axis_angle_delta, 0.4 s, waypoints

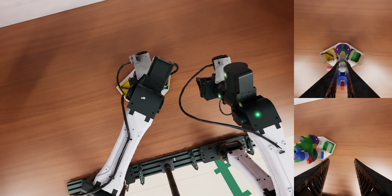R 303 -205 201, 51 13 -85, -1 -99 -16, 60. L 366 3 191, 41 0 -91, 2 -100 1, 17. Camera 263 22 888, 4 -1 -100, -26 -97 0

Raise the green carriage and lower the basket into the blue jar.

right position: 0.0 0.0 0.0; rotation: -0.62 0.49 0.62 0.1; gripper: 6.0
left position: -0.5 0.1 -0.3; rotation: 0.25 0.88 -0.41 1.7; gripper: 2.8
